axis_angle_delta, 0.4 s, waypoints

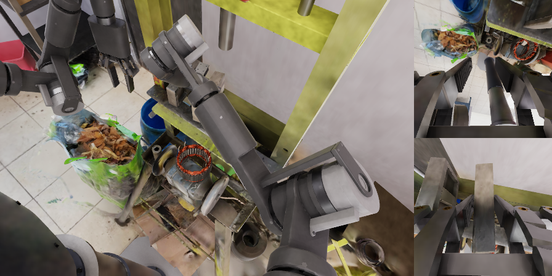R 592 62 1070, 59 10 -80, 19 -98 2, 33. L 436 257 1092, -13 -4 -99, 27 -96 0, 43. Camera 181 -251 1654, 41 31 -86, 62 -79 0

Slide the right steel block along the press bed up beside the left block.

right position: 0.1 1.3 0.4; rotation: 0.71 -0.70 0.05 0.4; gripper: 0.0
left position: 0.1 0.0 0.0; rotation: 0.67 -0.10 -0.74 0.3; gripper: 4.5
